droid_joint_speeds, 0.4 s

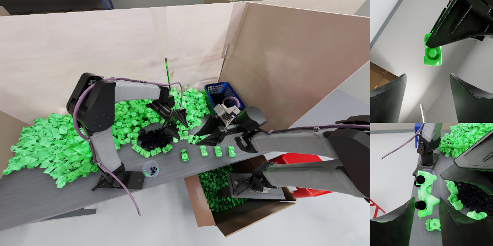R joints 31 77 17 73 -75 17, 126 -40 200, -28 96 6, 96 29 -7, 33. L joints -31 112 79 -82 76 -11, 155 22 211, -58 -78 -22, 36 -49 79, 64. Camera -75 -1 569, 61 3 -79, 3 -100 -2

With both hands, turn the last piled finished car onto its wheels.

[0.01, 0.00, 0.00, 0.00, 0.01, -0.01, 0.68, -0.11, -0.25, -0.24, 0.44, 0.03, -0.74, 0.26]
